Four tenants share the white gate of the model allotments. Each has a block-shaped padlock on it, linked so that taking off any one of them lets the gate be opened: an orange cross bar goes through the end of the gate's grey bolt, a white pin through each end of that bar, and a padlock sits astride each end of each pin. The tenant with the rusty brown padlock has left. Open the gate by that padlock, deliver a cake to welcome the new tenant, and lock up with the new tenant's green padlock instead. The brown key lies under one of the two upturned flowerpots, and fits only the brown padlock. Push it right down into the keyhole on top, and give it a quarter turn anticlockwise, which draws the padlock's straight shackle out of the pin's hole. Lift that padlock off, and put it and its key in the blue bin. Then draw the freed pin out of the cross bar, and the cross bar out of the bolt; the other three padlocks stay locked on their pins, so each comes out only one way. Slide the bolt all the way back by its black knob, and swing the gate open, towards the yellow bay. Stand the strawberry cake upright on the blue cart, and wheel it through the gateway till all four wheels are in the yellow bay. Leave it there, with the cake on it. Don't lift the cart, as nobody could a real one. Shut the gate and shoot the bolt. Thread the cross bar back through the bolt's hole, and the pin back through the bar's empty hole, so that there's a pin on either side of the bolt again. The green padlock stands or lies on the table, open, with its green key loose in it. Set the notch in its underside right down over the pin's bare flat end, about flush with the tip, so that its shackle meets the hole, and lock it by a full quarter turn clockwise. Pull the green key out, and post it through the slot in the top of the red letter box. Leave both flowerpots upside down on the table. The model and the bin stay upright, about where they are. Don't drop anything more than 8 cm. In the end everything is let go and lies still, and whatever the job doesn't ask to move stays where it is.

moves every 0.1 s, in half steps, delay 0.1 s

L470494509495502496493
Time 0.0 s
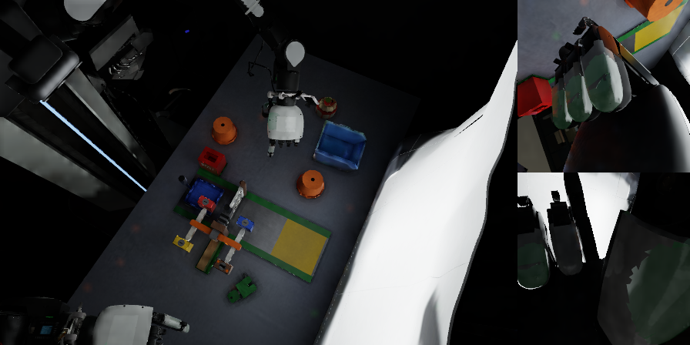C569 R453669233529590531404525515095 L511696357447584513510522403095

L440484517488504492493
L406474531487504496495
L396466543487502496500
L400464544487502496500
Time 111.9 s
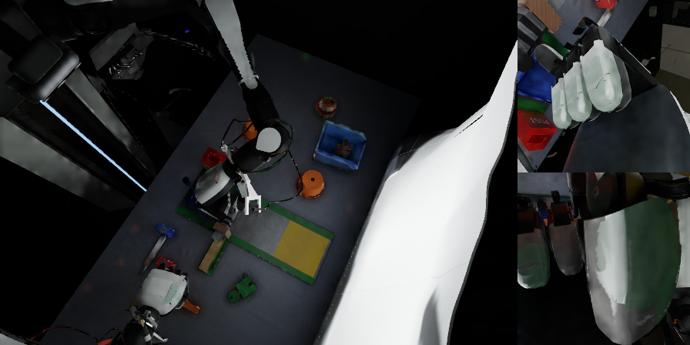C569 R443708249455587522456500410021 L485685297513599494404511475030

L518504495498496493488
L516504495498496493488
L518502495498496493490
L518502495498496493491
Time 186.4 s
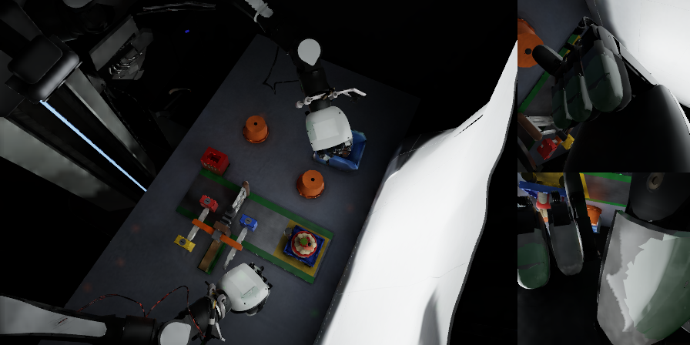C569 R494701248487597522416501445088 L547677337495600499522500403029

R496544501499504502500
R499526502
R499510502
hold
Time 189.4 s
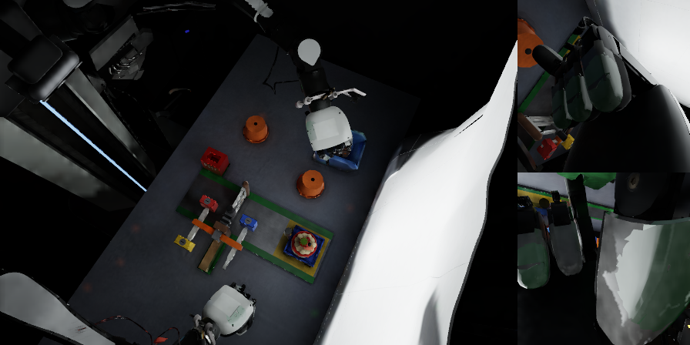C569 R486708236481597517431500428071 L547677337495600499522500403029

R501502504
R501502504
R501502504
R501502504
R501502504
R501500504
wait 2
R499502502499500502520
R499502502499500502520
R499500502500500500512
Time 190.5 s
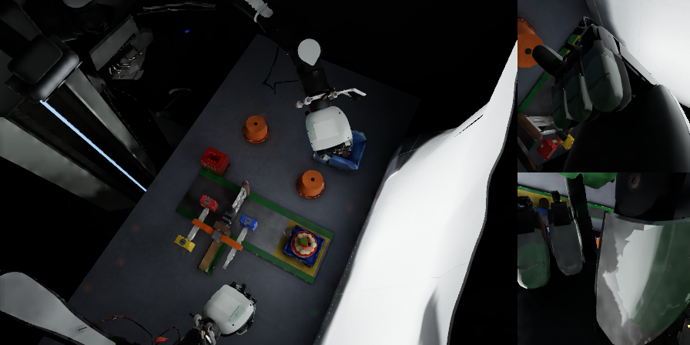C569 R486708237481597517431500428074 L547677337495600499522500403029

R500498500500500500508
R499498497500500500506
R499498496500500500505
R500498494
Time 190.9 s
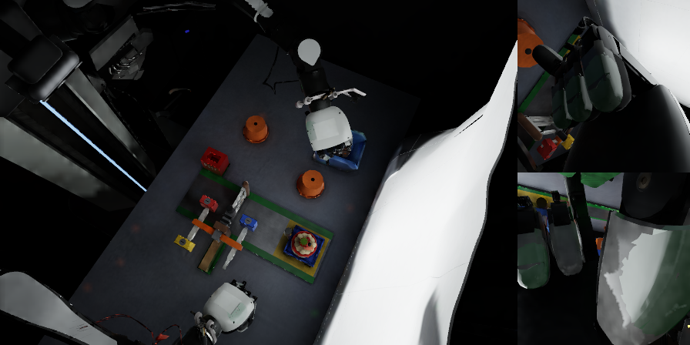C569 R487709238481597517432500427080 L547677337495600499522500403029

R500500494
R499476496500504500500
R499452496502506501500
R499450496509524505500
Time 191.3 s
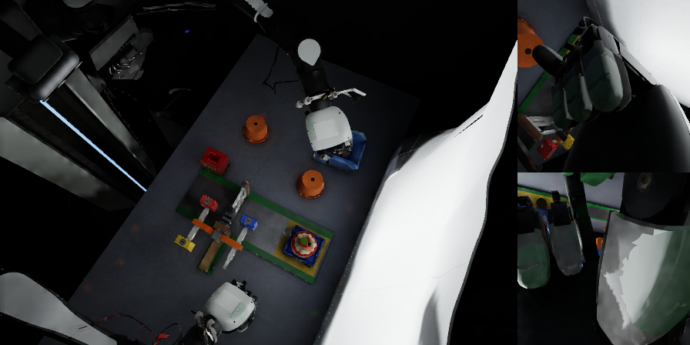C569 R487707238480596518431499427080 L547677337495600499522500403029

R497462489512544510500
R494478486515554511500
R495484490519560512500
R495488490521562513500
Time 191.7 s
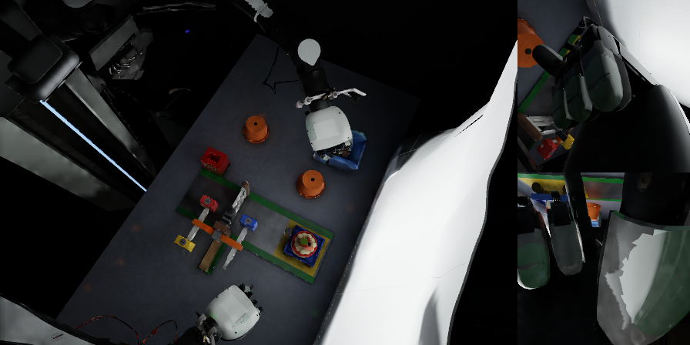C569 R487700239481591536412500452080 L547677337495600499522500403029

R495492490520562510500
R493492489519562512500
R490492491519562514500
R493490489513564511500
